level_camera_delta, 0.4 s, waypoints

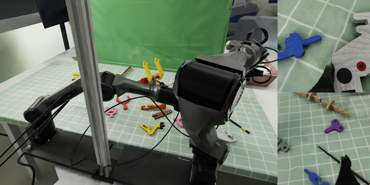R 352 304 591, 29 66 69, 92 0 -39, 38. L 285 515 520, 64 76 11, 16 1 -99, 58. Camera 531, 0 54 84, 100 0 0

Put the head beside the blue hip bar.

R500500500500500500499 L504493494499501497460
